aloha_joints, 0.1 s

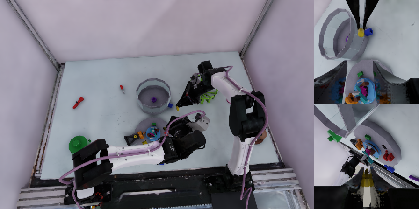R joints 9 116 88 -54 -45 35, 357 -121 118, 1 71 -70, -39 -65 -66, 4. L joints -75 111 76 -6 -56 8, 255 -95 159, 92 -20 -35, -39 -67 -63, 38. Camera -91 5 923, 49 -2 -87, -7 -100 -1
[-1.316, 1.934, 1.332, -0.096, -0.985, 0.144, 0.45, 0.154, 2.023, 1.532, -0.936, -0.786, 0.603, 0.05]

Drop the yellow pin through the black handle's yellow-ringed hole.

[-1.288, 1.980, 1.372, -0.043, -0.981, 0.224, 0.43, 0.152, 1.998, 1.532, -0.928, -0.782, 0.599, 0.00]
